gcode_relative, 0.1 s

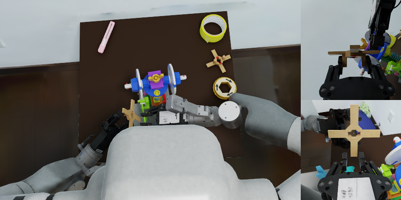R 274 29 190, 6 95 -32, 99 -9 -7, 24. L 280 90 206, 67 -68 30, -10 -48 -87, 43. Camera 10 23 1291, 28 -1 -96, -3 -100 0

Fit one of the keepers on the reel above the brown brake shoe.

T1 G91 G1 X-0.5 Y-2.7 Z1.6 A0.0 B0.0 C0.0 S24.0
T2 G91 G1 X0.0 Y0.0 Z0.0 A0.0 B0.0 C0.0 S29.7
